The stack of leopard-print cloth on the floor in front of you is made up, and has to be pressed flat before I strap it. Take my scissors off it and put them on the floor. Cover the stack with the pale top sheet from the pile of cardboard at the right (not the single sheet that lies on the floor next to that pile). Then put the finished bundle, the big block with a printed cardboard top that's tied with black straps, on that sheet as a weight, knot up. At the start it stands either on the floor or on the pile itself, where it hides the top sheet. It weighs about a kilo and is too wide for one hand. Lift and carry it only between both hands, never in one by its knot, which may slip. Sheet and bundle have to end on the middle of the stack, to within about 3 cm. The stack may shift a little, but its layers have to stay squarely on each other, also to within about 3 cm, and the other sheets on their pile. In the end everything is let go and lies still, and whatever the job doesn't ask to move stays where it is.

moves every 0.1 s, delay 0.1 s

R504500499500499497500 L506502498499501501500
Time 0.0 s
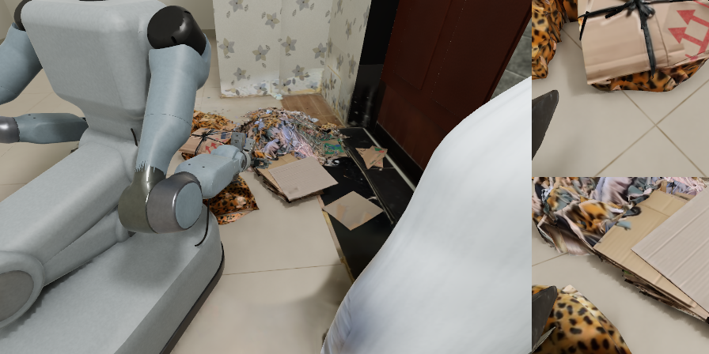C537 R491662484524556579596499471102e453589342 L390663531541557571585504447102e309589408

R508500498500497495500 L512504496497502502500
R517501496499495489493 L522505494495504504492
R523501494498493485493 L529505493495505505492e500516521
R526503493498492483490e528493496 L534504492495505505488e501520525
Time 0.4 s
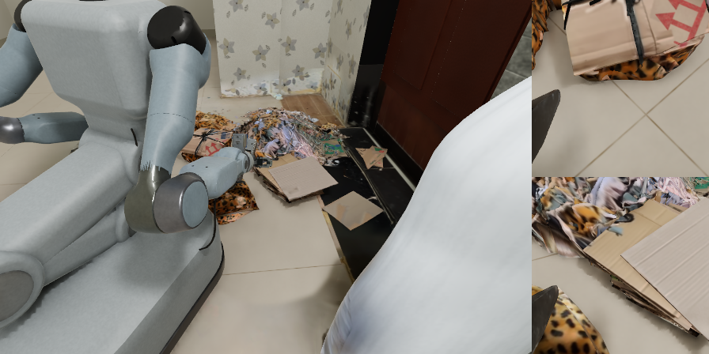C537 R495661484526553581597488477098e457588341 L395666529541563566583505444098e310592411

R528505492499491482493e528493497 L535506491494506505492
R528510492499491483490 L535505491494506505490
R529513491498492483493 L534505491494505505493
R529513493498492482491 L535505489494505505490
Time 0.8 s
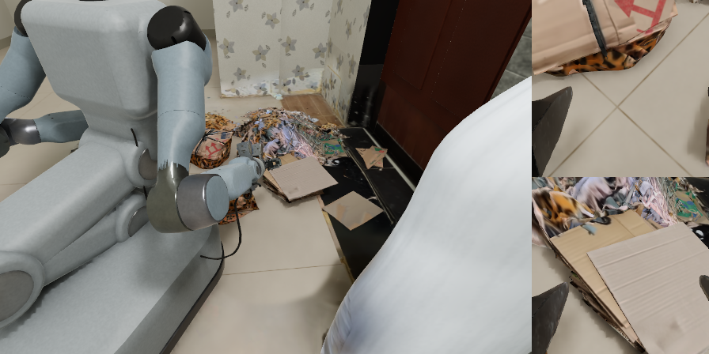C537 R505663482528547584593465489087e466586340 L407669525539573557578507437085e310600423

R529514494499492482494 L534506488494506505493e461506626
R529516493499492483491 L530509486494508508490e475502628
R529518493498492483493 L531509483494508507493e502503604
R529519493498492482490 L531508483496508506491
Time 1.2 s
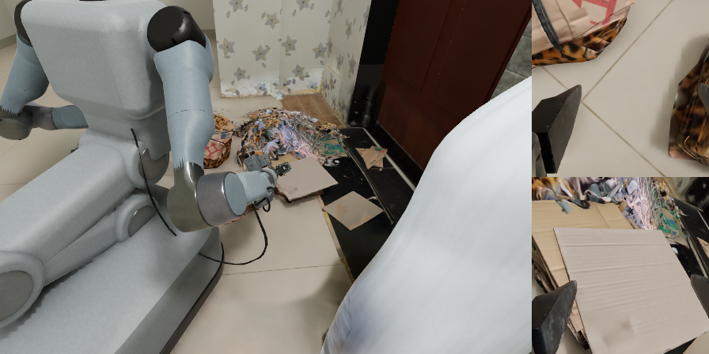C537 R516668479529540587581442500077e474587342 L419673519537581546574505433074e305605457

R529519494499492482493 L529508482496507505494
R529520493498492483491 L527508479495506505491e528506551
R529520493498492483494 L526507480495506505493e531505547
R529520494499492482491 L525507480496506505491
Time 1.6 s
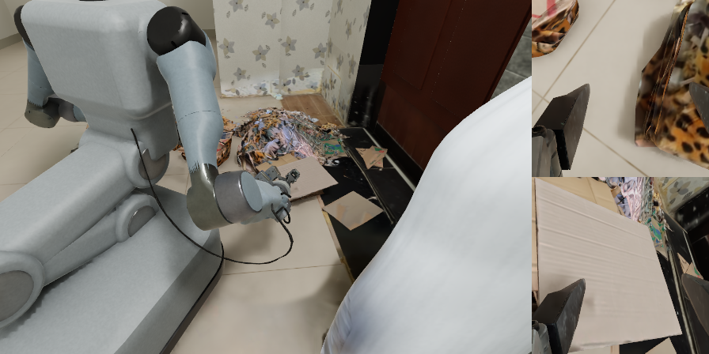C537 R526675477527534590563423510066e481590347 L429676510534587536568504427064e313607479

R529521493499492483493 L523507478496505505494
R530521493498492483490 L522508475495504505491e533507524
R531520493498492482493 L522508476496504505494e533505522
R530519494499492483491 L521508478496505504491
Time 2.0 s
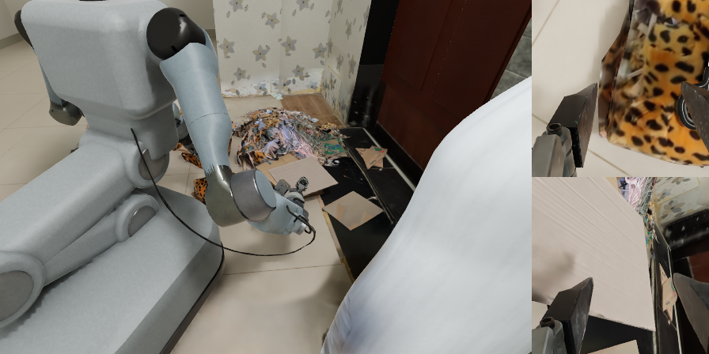C537 R537682475523528593540410517055e487594353 L438680500529592527563503422054e326610490

R528518494499493485494 L518507478496504504494
R520513495499496490500 L511505487498502503500e521500514
R516511496499497492493 L510504489498502502494e519497517
R513509498499496492494 L509504491499502502495
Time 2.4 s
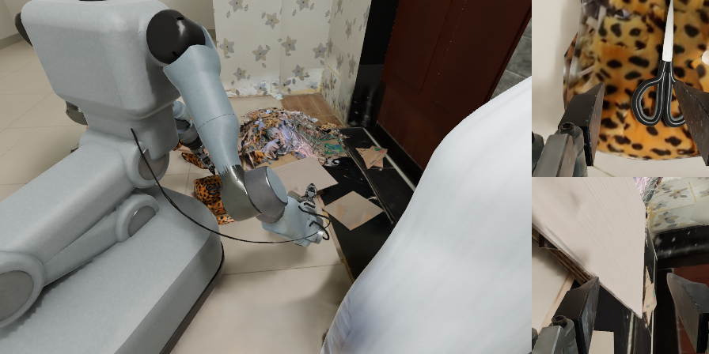C537 R545688473520524595521404520048e493598361 L444682492526594520559501419046e336612494

R515508498499497492500 L510504490499502502500
R513506498499497493500 L507504491498502502500e516495516
R510506498499498495500 L505503494e515490523
R508504499500499496500 L505501499501501501500
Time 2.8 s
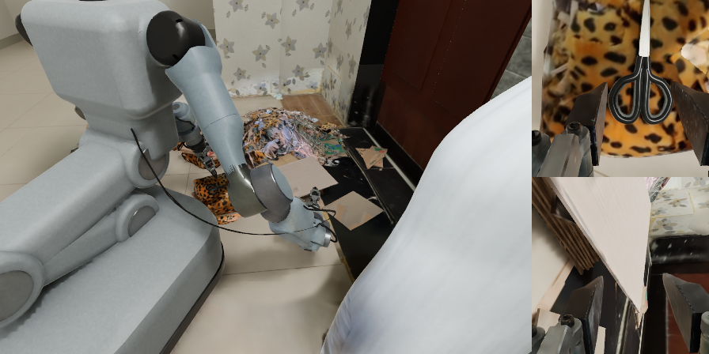C537 R550691472518523596511403522043e495600366 L448684487524596517557500418042e342611499

R506503500500499496500 L505502495500502501500
R505504500500498497500 L505502494499501501500e514492516
R505504500500498497500 L505502495499501501500e516489521
R505503500 L505500500
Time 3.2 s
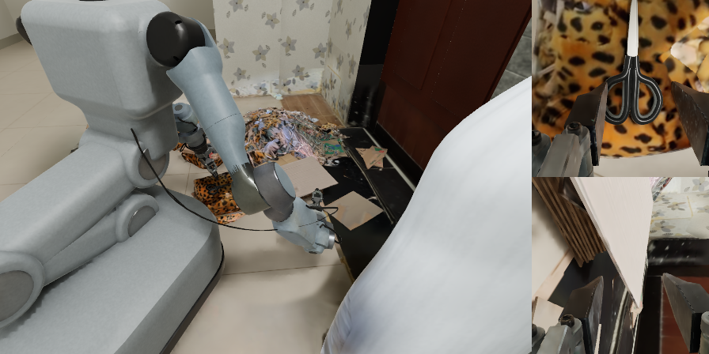C537 R552692471517522596505403522043e497602369 L449684485523596515556500417042e346609504

R502501500
Le504496506
Le504496506
hold
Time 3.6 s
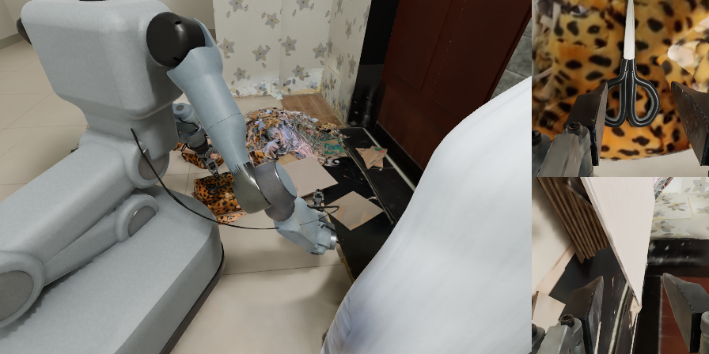C537 R553693471517522596504403522043e497602370 L450684485523596516556500417042e349607507

hold
hold
L500507501499501500495
L501513502499501500495
L501522507501502501492e510490515
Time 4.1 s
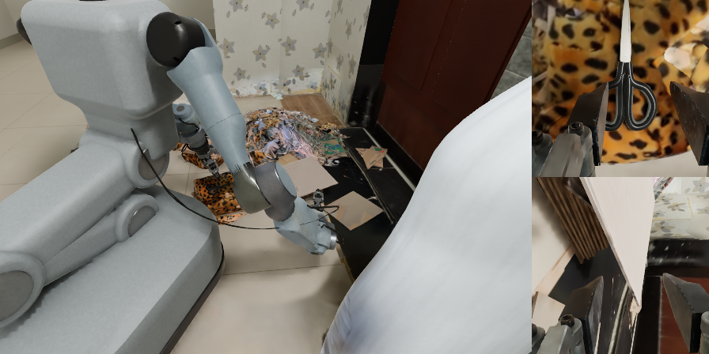C537 R553693471517522596504403522043e497602370 L451686485524596515555499416040e349606508

L502529507501503501494e514488518
L502526509501502501495
L501522507
L502517504e511495507
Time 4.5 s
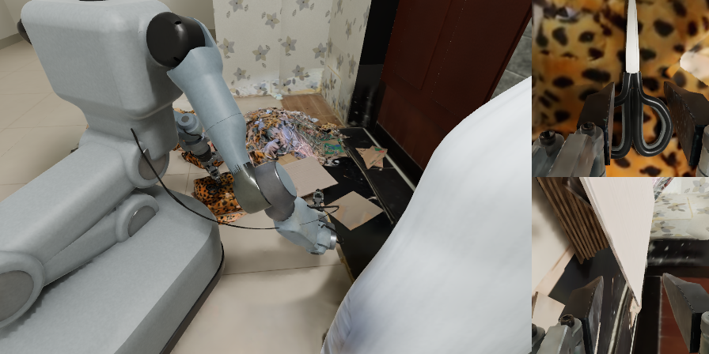C537 R553693471517522596504403522043e497602370 L452695487524596514553500415033e353604512

L501515503e512493509
L500508504501501501468
L499503503501500501468
L498502501500500500479
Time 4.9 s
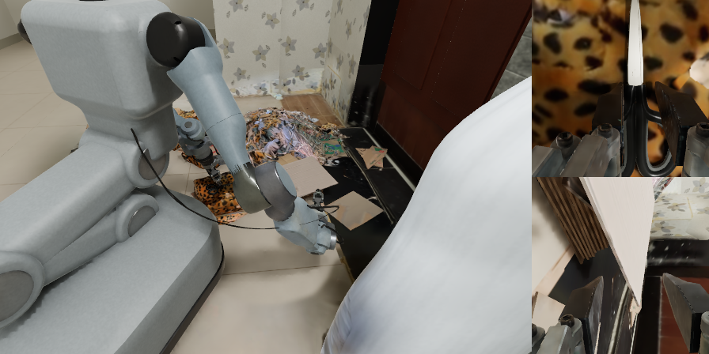C537 R553693471517522596504403522043e497602370 L453700488523596514553500415014e356602514

L499501501500500500493
L499501501500500500493
L498501501500500500493
L499495501
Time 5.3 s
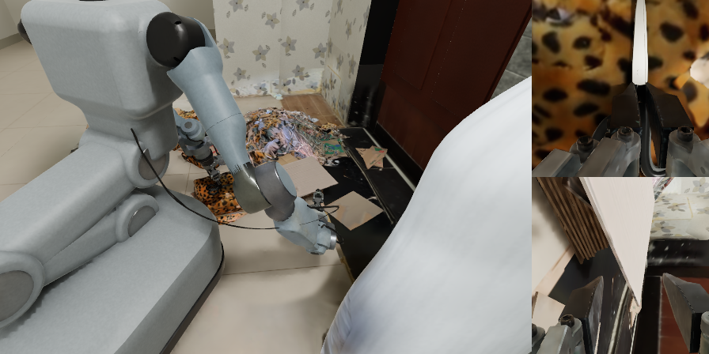C537 R553693471517522596504403522043e497602370 L453700487524596514553500415007e356602514

L499489501
L501476500
L503467500e504487514
L505471500e507485516
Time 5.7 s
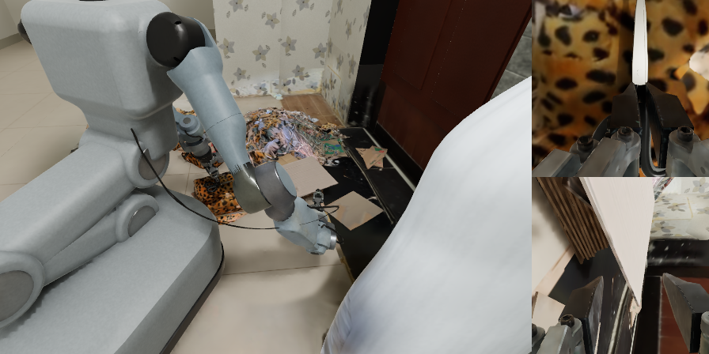C537 R553693471517522596504403522043e497602370 L451695487522596514553500415007e355601516

L504478502
L501490500
L501495500
L501498501
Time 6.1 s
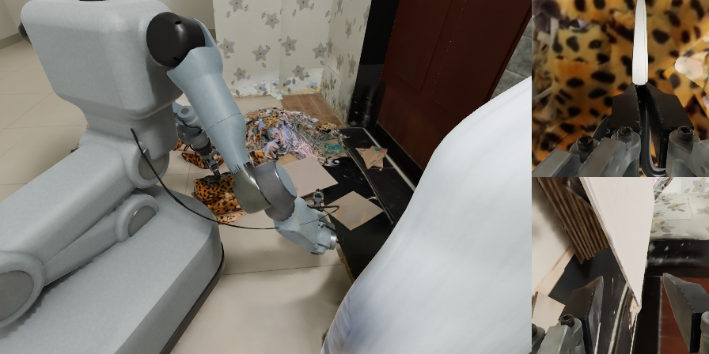C537 R553693471517522596504403522043e497602370 L452688487523596514553500415007e356597519

L501498501
L501498500
L501498500
L501499501
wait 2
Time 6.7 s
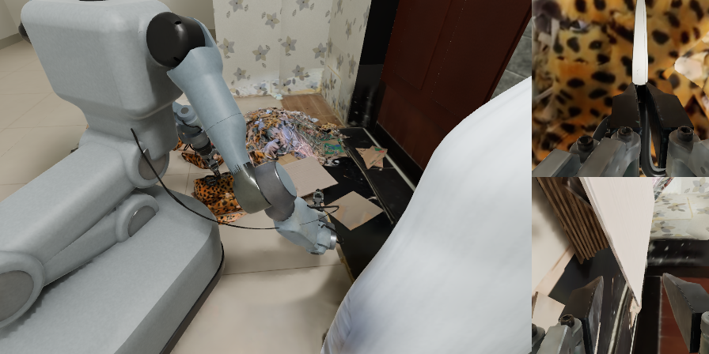C537 R553693471517522596504403522043e497602370 L452688488523596514553500415007e356597520

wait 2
L495500503
L490501506
L480501511499502500493
L473502513499504499493e475478516
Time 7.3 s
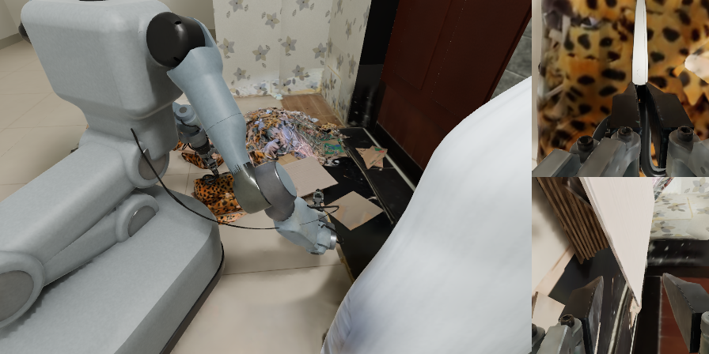C537 R553693471517522596504403522043e497602370 L450688490524596514552499415007e353595521

L469502517499503499493e472474516
L469502516499503500493
L469502516499503500493
L469502515498503499493
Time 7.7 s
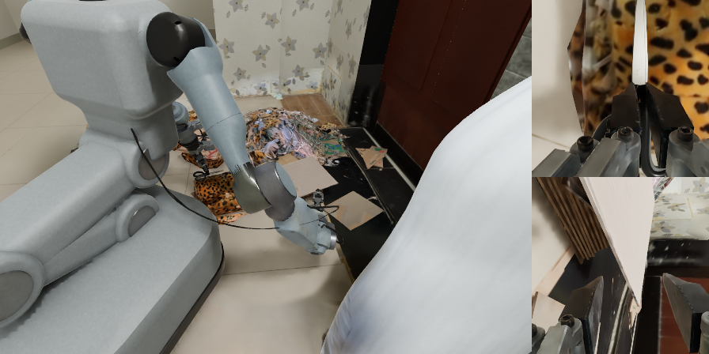C537 R553693471517522596504403522043e497602370 L438689496526596511548497413007e341586525

L469502515498502499493
L468502516499502500493e474474506
L469502515499503500493e477473506
L469502516499503500493
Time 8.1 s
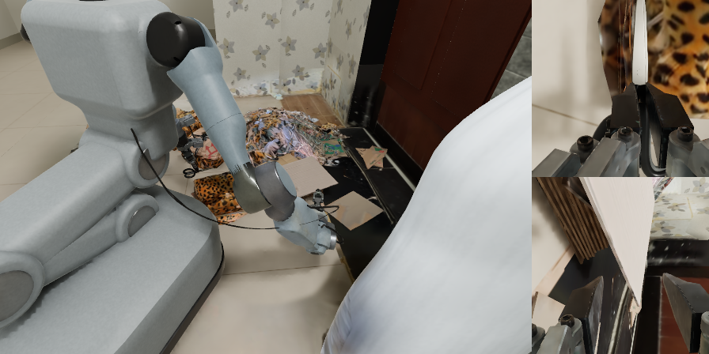C537 R553693471517522596504403522043e497602370 L426689502527596508545494411007e329577527

L468503516499503500493
L469503516498503499493
L469504516
L467505518499501500493
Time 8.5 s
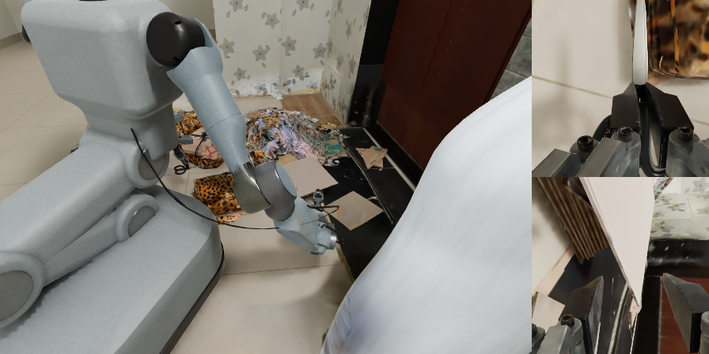C537 R553693471517522596504403522043e497602370 L414690509529595504541492409007e318568526

L469508516499502500493e484481497
L470511518499502500493e487483497
L472517516
L472522516499501500493
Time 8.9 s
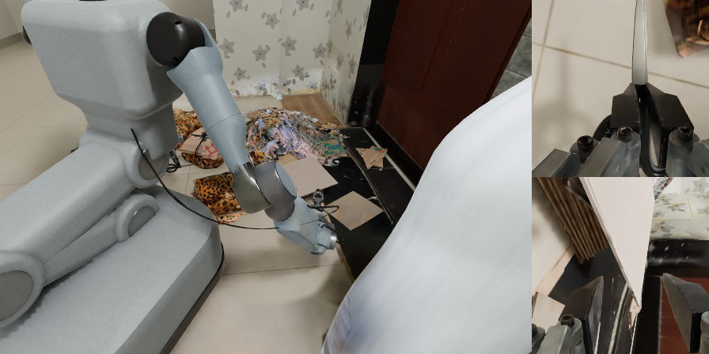C537 R553693471517522596504403522043e497602370 L403693515530595502538490408007e312562524

L478528510
L481533509
L490522502
L493520501
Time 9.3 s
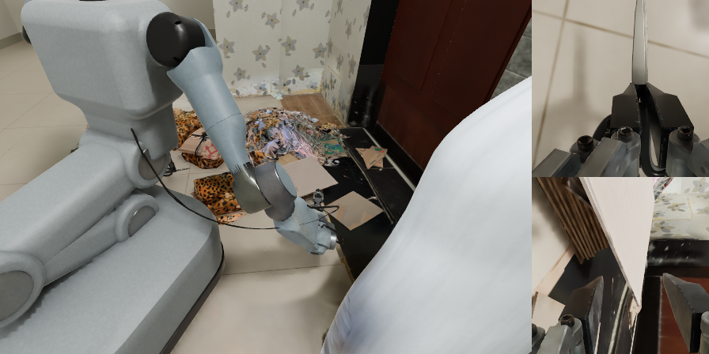C537 R553693471517522596504403522043e497602370 L395703520531595501537489408007e311563523

L496521501
L493523500
L494515499
L496512499
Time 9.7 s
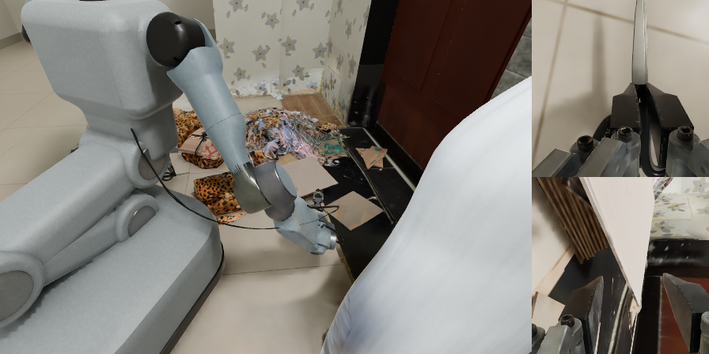C537 R553693471517522596504403522043e497602370 L394710521531595501537489408007e314567524

L498511499
L497512498
L497511498
L498508498
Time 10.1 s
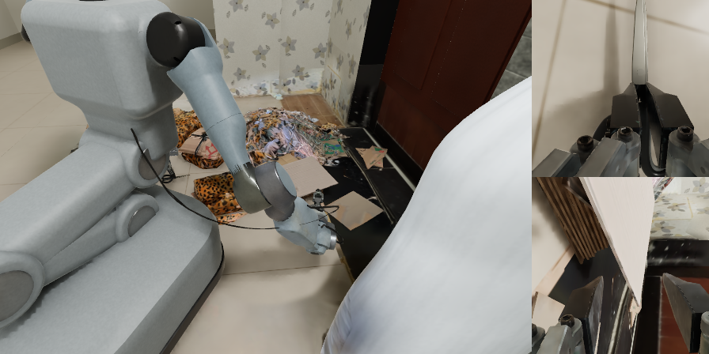C537 R553693471517522596504403522043e497602370 L393714521531595501537489408007e315568524

L498507498
L499508498
L499509497
L499507497e500507496
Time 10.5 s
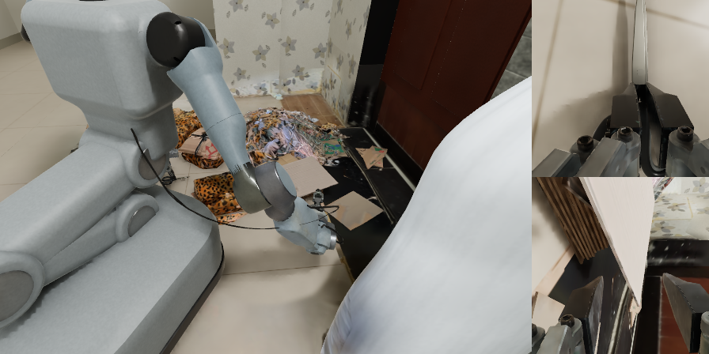C537 R553693471517522596504403522043e497602370 L393716521531595501537489408007e316570524

L499504497500500500525e498505496
L500502498500500500525
L499501500500500500521
L499501499500500501506
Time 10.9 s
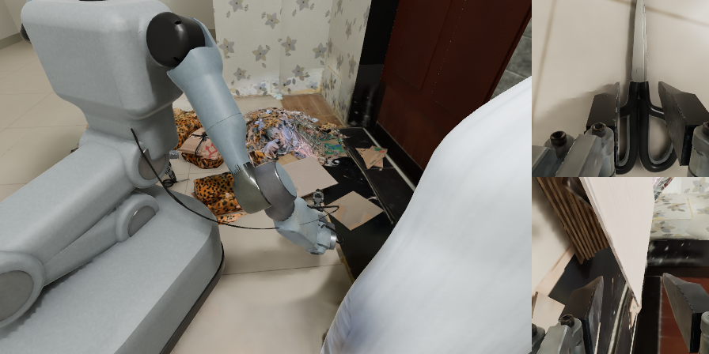C537 R553693471517522596504403522043e497602370 L393717520531595501537489408028e316571523

hold
hold
hold
hold
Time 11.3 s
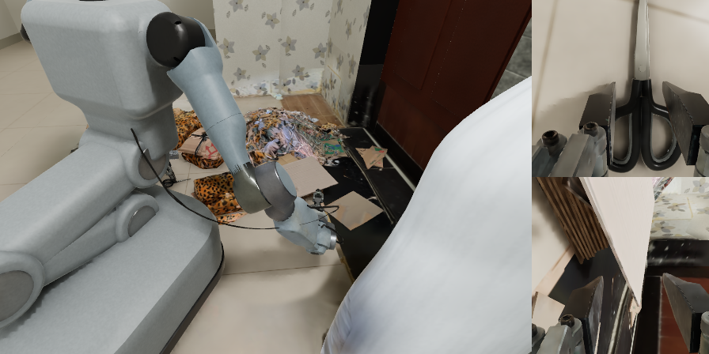C537 R553693471517522596504403522043e498602371 L393718520530595501537489408031e316571523

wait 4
R502502504 L499494500
R503505509502500499500 L500487500
R505509518505499499493 L500476504
R507514523506499499493 L501467506501501499500
R510512522504500499491 L502467515503504498500
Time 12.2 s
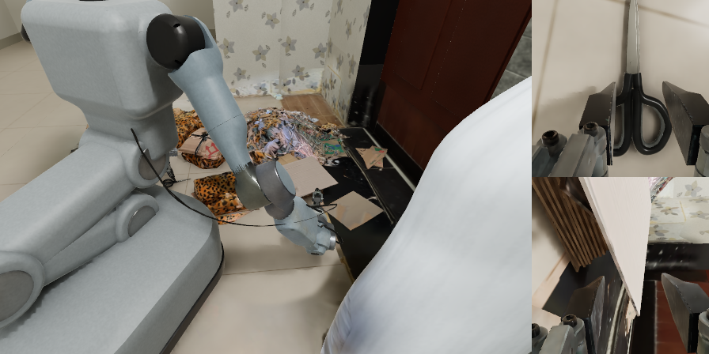C537 R553695476515517597503401517039e498606379 L392712520529596500536489408031e313568523

R510510518502501500494 L503470521504506497500
R508506515500501500490 L500476528505508497495e486484496
R506505516500500500492 L499479531505509497495e488486496
R505502514500500500491 L499481534505508496494
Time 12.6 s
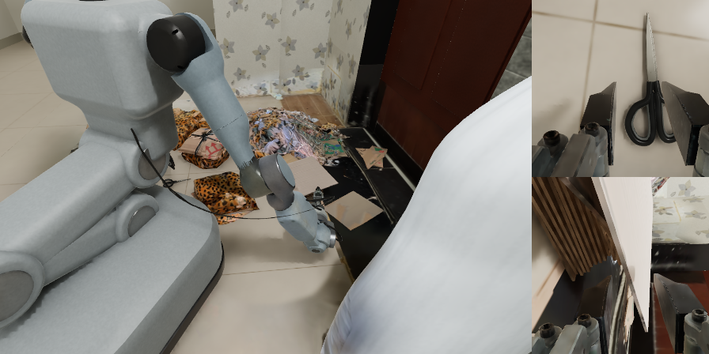C537 R555698484516514598502401514028e499611393 L392701528533594502526493404029e308560522

R505502513500501500494 L499481537506508496500
R503498506500501500485 L497482537507508497495
R501494502500500500487 L498482535507509497500
R501491498500500500483 L498482535506509497495
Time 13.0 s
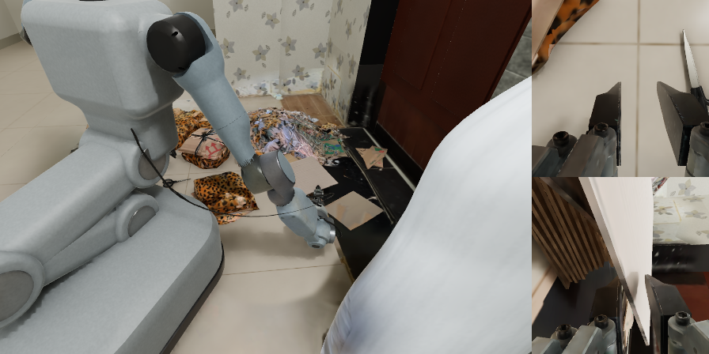C537 R556698489516514598503401513014e499612397 L393693540538592505513500401023e305555521

R502490497500500499490 L497482536506509497500
R500489498 L497483537506509497495
R500489497 L496483536506508497500
R500493497 L497490524504504499500e496499497
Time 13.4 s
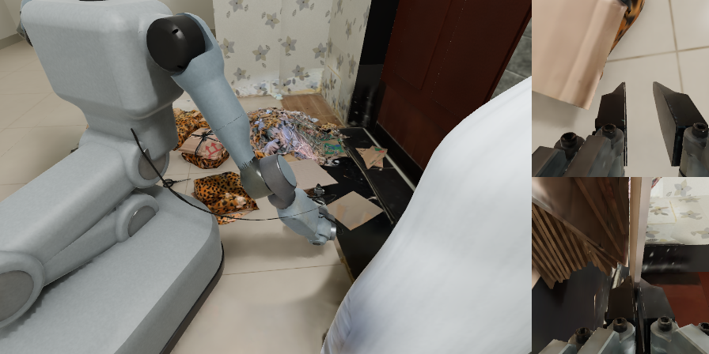C537 R556694489516513598502401513003e499610390 L393687553544590506499507400018e304552521

R501488498503500499498 L496492521504504499500e497501497
R501484498505500499498 L499492519503506498500
R502482498505500499499e505495494 L497491524504505498500
R502489498e505495495 L498494518503503499500
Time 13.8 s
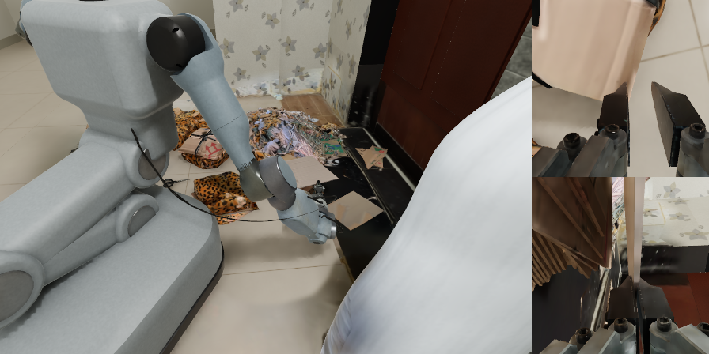C537 R556688489516508598501400508003e499609387 L392683560546589507492512401016e304551521

R500495498501500500499 L499496513502503499493
R500496498 L500496513502504499493
R501496498501500500499 L499496514503503499495
R502495498 L499496512502502499500
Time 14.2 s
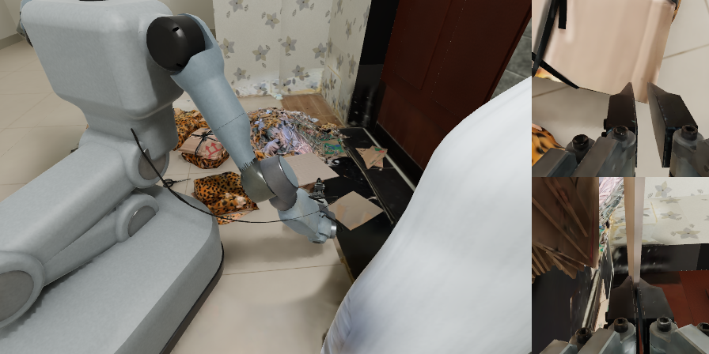C537 R556686488516506599501400506003e500608385 L392682565548588507487515402010e304551522

R502496498501500499499 L499497510502502499500
R502496499 L500496511502502499500
R502498498 L500496510502502499500
R502497499501500500499 L500496510502502499500
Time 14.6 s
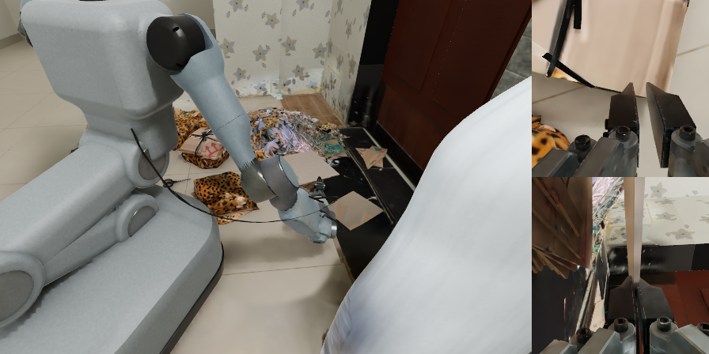C537 R556684488516504599501400504003e500608385 L391681568549587508484517403009e305551522

R502498498 L500498507
R502500498 L500498504
L500498502
L500498502
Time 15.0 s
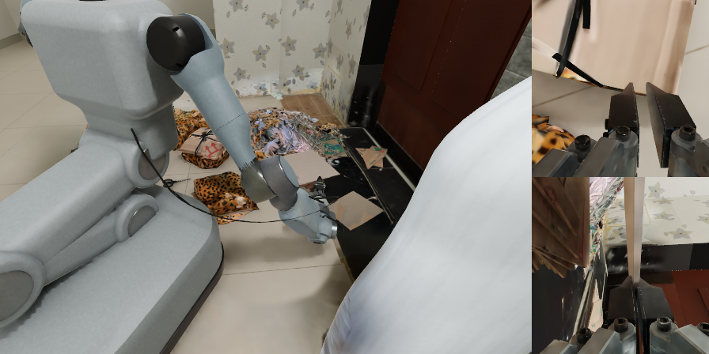C537 R556684488516504599500400504003e500608385 L391681570549587508483519403009e305551522

L500498502
L500498502
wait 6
R494499499 L500500514502505499500
R488498497500499500499 L500500528505509497500
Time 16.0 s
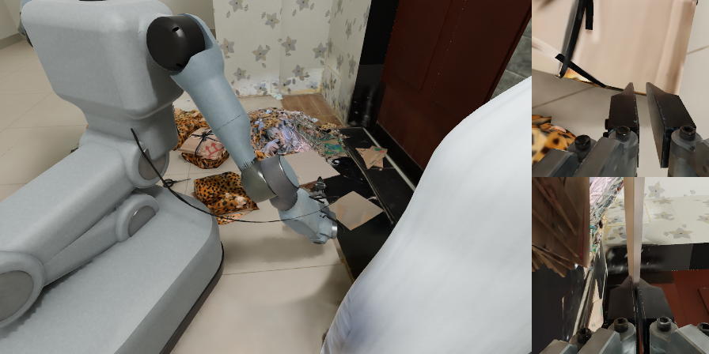C537 R556683488516503599500400503003e500608384 L392680571550586507481519404009e306551523

R477498493500497500499 L498506537506509497500
R471498491500496500499 L496514535506509498500
R466498490500496500499 L495522531505508498500
R464497490499496500499 L495526529505507498500
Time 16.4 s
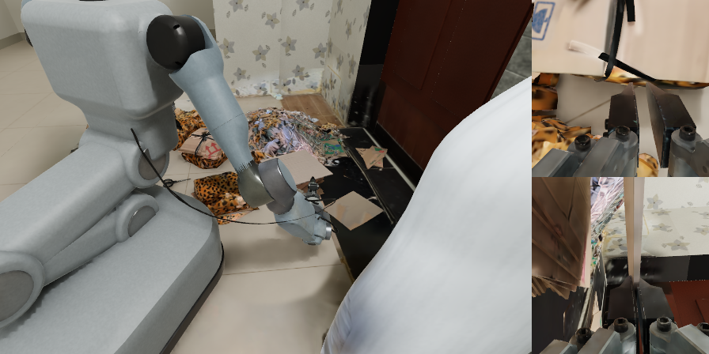C537 R547682486512503599500400503003e498606379 L393682584556583507469528409009e312555527

R464497490499496500499 L493522522504505500491
R465496490500496500499 L494516516503504500491
R465497491500496500499 L497509509e507512500
R465498491500495500499 L498506503e501508498
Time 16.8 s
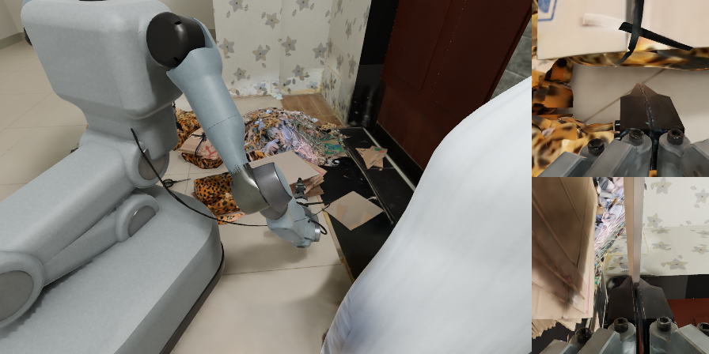C537 R533681482507503600500400503003e496603370 L391689592558581506463533413000e320561530

R464499492500495501499 L500502499
R465500493500496501499
R464501494500496500499 L500502498
R463502494500496500499 L500502498
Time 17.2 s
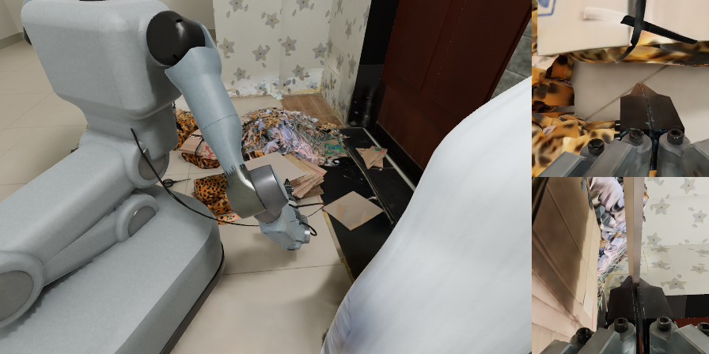C537 R520681480500503600499400503003e494601366 L391689592558581507463534414000e321563529

R462503495500495501499 L500501498
R463503495500495501499
R464504496500496500499
R463505497500496500499
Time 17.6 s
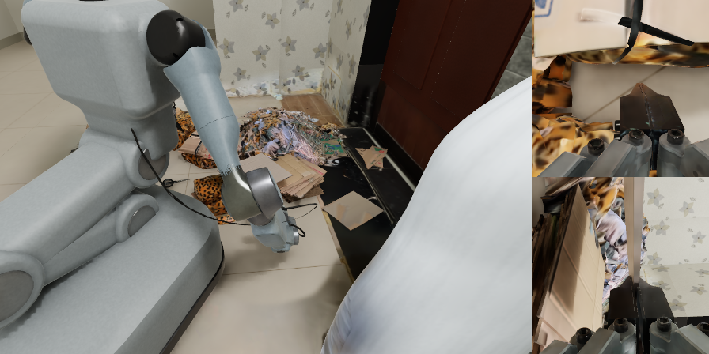C537 R506682478494503600499400503003e491601363 L391689592558581506463533413000e321563529

R463506498500496501499
R464506498500496501499
R464506497499496500499
R464506497499496500499
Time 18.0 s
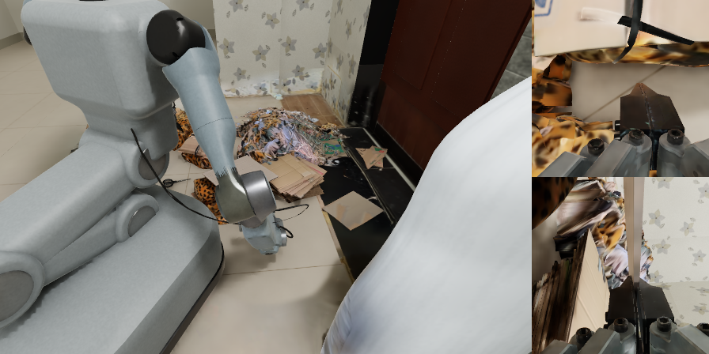C537 R491684477488503599499400503003e488602362 L391689592558581506463533413000e321563529

R477504498
R481506499
R482508498500499500499
R482508498e498504505
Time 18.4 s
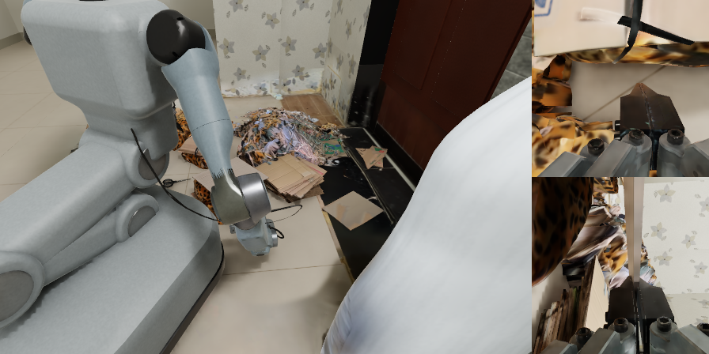C537 R482686477484504599499400503003e486603362 L391689592558581506463533413000e321563529

R489509499e500505506
R492509500500499500499
R493510499
R494508500
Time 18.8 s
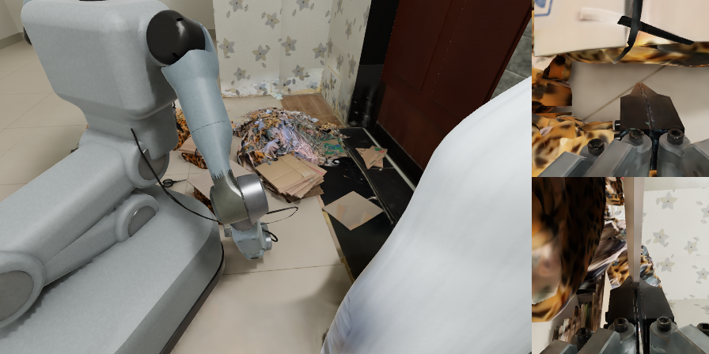C537 R477689476483504598499400503003e485605364 L391689592558581506463533413000e321563529

R496505500
R497504500 Le498504497
R497505499 Le498504497
R496507500
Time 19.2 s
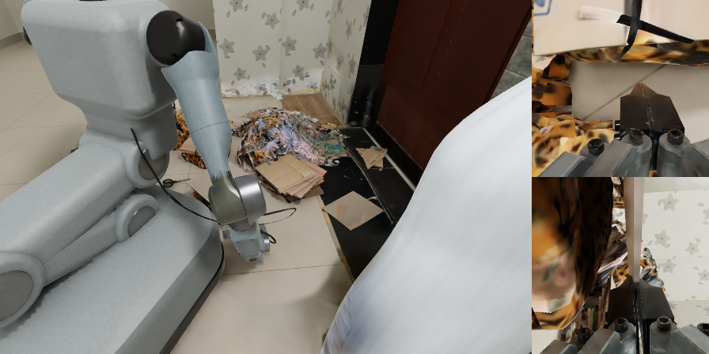C537 R475692476483504598499400503003e484606366 L391690592558581506462533414000e320563529

R496507500
R498504500500500500514
R499502500500500500514
R500501500500500500511
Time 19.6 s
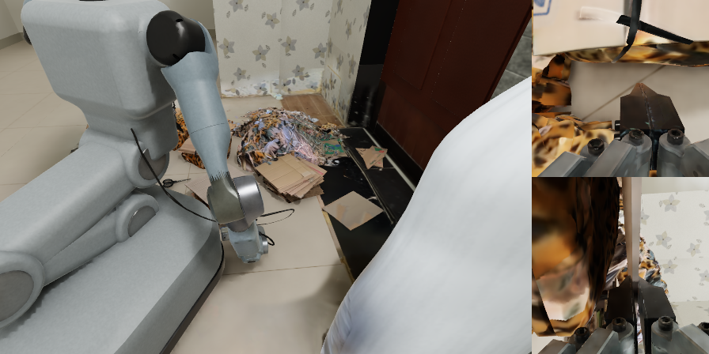C537 R474693476483504598499400504008e483607367 L391690592558581506463533413000e320564529

hold
hold
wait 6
R502503498497500500500
R503506497494500499500
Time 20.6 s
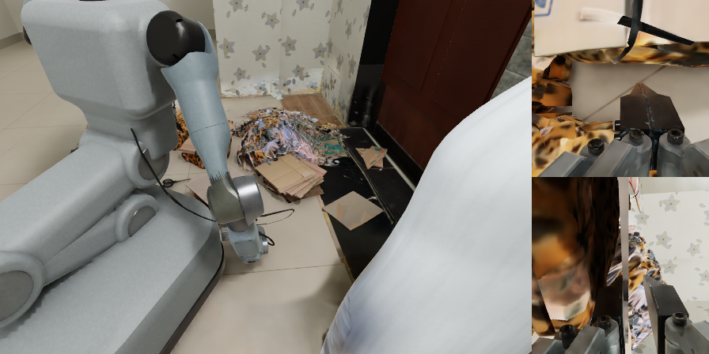C537 R474694476483504598499400504015e483607367 L391689592558581506463533413000e320564529

R507506492492500498511
R510505489492500498511
R517499483493500499523
R522494478493500500517
